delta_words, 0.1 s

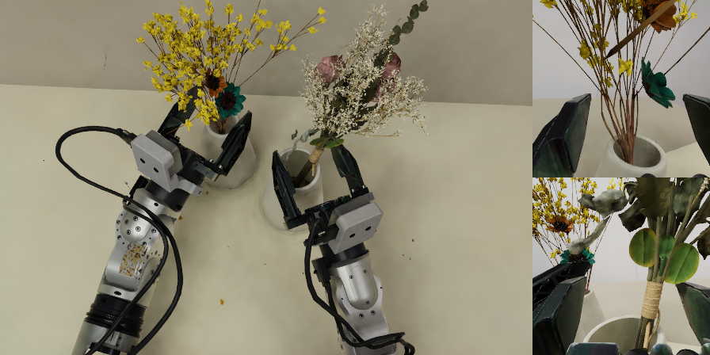R 46 761 317, -34 -29 89, 89 19 41, 65. L -52 753 371, 53 -30 80, 79 -18 -59, 66. Camera 918, 0 94 35, 100 0 0

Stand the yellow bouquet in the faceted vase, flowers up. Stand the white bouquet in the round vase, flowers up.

R right 7 down 5 near 15 tipaway 0 open 16 L left 9 down 14 near 14 tipaway 0 open 16
